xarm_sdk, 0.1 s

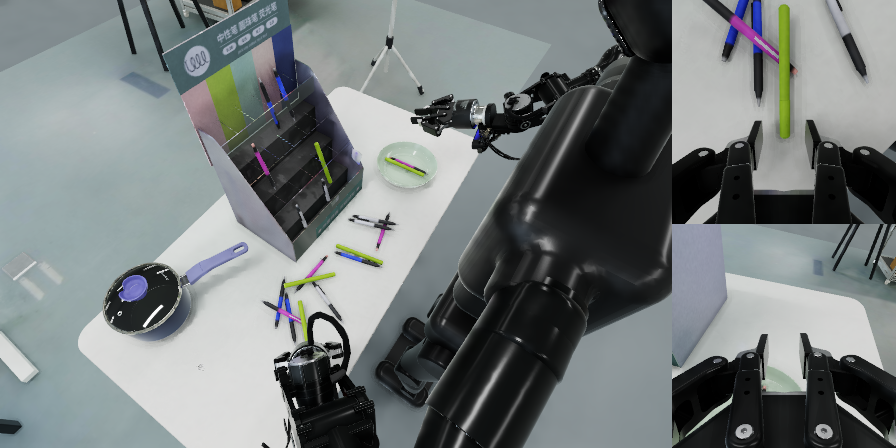R 379 -340 196, 90 7 -43, 15 -98 15, 30. L 265 325 56, 31 -27 -91, -67 -75 0, 39. Camera 103 451 860, 32 -45 -84, -82 -58 0
right.set_servo_cartesian([378.5, -339.6, 195.5, 160.3, -62.9, 26.5])
right.set_gripper_position(287)
left.set_servo_cartesian([264.7, 325.4, 56.1, 179.9, -24.3, -41.7])
left.set_gripper_position(381)

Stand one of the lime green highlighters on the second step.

right.set_servo_cartesian([364.6, -401.6, 203.8, 153.0, -58.0, 27.9])
right.set_gripper_position(289)
left.set_servo_cartesian([266.4, 325.7, 57.0, 180.1, -24.4, -41.9])
left.set_gripper_position(382)
